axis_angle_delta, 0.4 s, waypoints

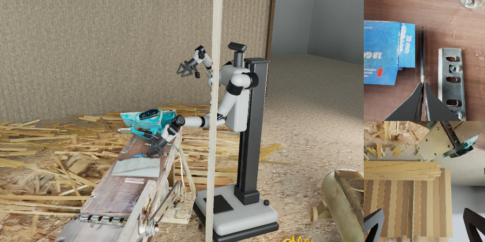R 282 -252 372, 80 0 -60, -1 100 -2, 89. L 613 165 17, 66 -21 -73, -30 -95 0, 3. Camera 982 1775 818, -31 -89 -34, -94 33 0

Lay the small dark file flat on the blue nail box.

left position: 1.0 0.7 4.1; rotation: 0.01 -0.99 0.11 0.8; gripper: 0.0
